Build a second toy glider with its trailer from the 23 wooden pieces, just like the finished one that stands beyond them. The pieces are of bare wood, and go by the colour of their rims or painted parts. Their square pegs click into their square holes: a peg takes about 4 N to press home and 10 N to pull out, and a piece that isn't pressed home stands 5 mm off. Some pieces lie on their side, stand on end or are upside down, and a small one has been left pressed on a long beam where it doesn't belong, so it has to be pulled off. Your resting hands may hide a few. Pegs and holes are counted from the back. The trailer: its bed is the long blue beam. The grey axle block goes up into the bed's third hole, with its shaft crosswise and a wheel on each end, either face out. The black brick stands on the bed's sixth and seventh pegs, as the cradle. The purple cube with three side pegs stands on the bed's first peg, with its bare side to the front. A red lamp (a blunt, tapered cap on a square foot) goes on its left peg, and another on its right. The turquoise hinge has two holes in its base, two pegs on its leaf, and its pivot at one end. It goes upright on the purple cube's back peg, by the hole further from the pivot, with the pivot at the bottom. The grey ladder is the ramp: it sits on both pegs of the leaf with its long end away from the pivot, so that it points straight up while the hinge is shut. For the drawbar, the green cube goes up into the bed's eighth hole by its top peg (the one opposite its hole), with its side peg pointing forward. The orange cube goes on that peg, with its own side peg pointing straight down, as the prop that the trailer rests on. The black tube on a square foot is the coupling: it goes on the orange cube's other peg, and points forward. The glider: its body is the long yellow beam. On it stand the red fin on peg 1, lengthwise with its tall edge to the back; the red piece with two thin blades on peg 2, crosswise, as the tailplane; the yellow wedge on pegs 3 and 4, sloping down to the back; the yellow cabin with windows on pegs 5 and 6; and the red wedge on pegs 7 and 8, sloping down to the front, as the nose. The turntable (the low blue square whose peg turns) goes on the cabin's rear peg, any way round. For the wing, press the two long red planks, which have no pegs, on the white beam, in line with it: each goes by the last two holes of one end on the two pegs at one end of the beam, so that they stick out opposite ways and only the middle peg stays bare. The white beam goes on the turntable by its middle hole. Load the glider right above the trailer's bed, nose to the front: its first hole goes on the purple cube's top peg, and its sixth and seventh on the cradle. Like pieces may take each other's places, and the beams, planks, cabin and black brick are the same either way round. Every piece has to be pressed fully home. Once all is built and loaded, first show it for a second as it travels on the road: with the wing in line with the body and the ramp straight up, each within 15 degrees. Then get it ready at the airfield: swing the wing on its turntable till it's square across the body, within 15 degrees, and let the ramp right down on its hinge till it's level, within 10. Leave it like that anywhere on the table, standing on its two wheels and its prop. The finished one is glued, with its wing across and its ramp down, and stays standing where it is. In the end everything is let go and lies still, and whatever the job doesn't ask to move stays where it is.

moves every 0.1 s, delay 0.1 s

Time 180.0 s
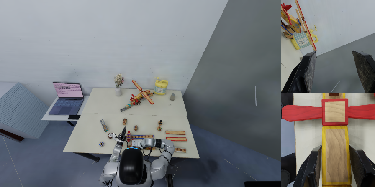C550 R492764312457590503506500600049e551712301 L469714339531472591516407466050e436740256

hold
hold
hold
hold
R501492501 L498507505498500508500
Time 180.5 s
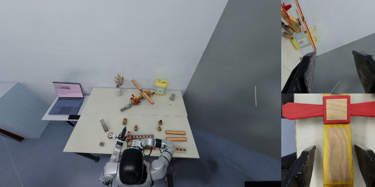C550 R492764311456590502505501600051e551712301 L469714339531472591516407466050e435740257

R504485501 L496514510496500515500
R505477500 L493520515494499521500
R506474498 L492521516494499521500
R503481498 L491521516494498522500
R501490498 L491521516494498522500
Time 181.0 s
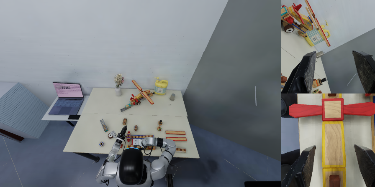C550 R494756312457590502505500600051e553709301 L468722345538489592543414472050e429737262

R499497499 L490521516494498522500
R499498500 L490521517494499522500
R499498500 L489521517494498522500
R499498501 L489520517494498522500
Re500493502 L489521516494498522500
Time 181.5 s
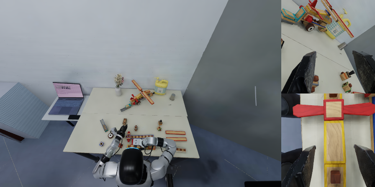C550 R494756312456590502505500600051e553708301 L465731351538509592568430478050e424733269

Re500493502 L489521516493499522500
L488522516493498523500
R501502498 L488521516494498523500
L488521517494498523500
L487520517494498522500
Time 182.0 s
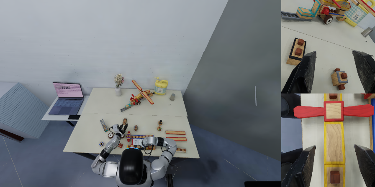C550 R494755312456590502505500600051e553706301 L463739357533527590586452483050e422730276

L487520517494498522500
L486520516494498523500
L489513512496498516500
L488511511497498514500
L489509511498498513500
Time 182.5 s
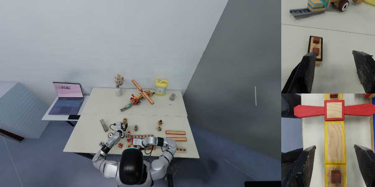C550 R494756311456590501505501600051e553706301 L460748362523542588596478485050e423727284

L489508513498498514500
L492504509499498509500
L493503508499498508500
L493501509499498507500
L493501510500499508500
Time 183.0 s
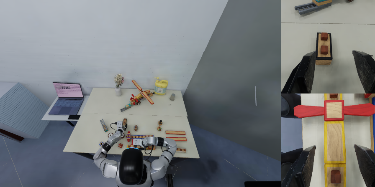C550 R494756311456590502505501600051e553706301 L459752365518548586598490485050e424726287

L493502509500499507500
L493501509500498508500
L494500510500498507500
L494497508500498504500
L495496506
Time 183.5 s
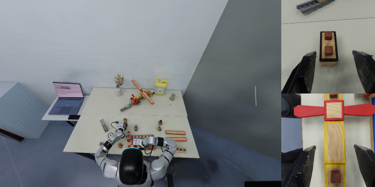C550 R494756312456590502505501600051e553706301 L458755366513551585599499485050e425726290

L496493505
L496492506
L497492506
L496492506
L497494504
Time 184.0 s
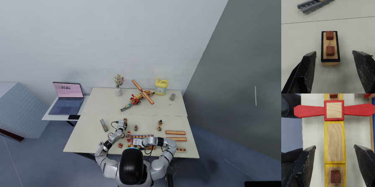C550 R494756311456590502505501600051e553706301 L457754367512551585599500486050e426726290

L498495503
L499497502
hold
hold
hold
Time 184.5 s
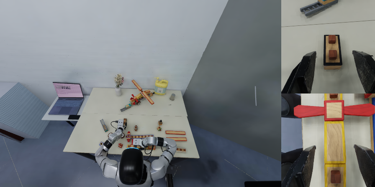C550 R494756311456590502505501600051e553706301 L457753368511550586599500487050e426726291

hold
L501509506
L501517512
L500521514501501502500
L498515509
L499512507
L501511506
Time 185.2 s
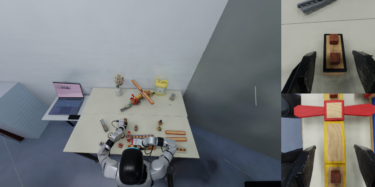C550 R494756311456590502505501600051e553706301 L457759372511550586599500487050e430727293

L502512507
L501510506
L501508505
L501507504
L501507504
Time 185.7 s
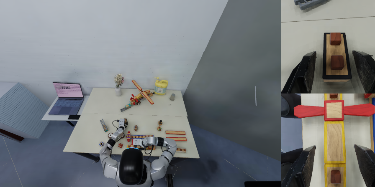C550 R494756311456590502505501600051e553706301 L457763375511550586599500487050e433728294

L502507504
L502506503
L502504501
L502501500
L502500500501501501460
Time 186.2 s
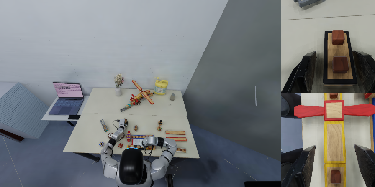C550 R494756311456590502505501600051e553706301 L457765376511550586599500488044e434728295

L503500500500501501460
L503500500500501501463
L502501499500501501470
L501501499500501500470
L501501500500501500470
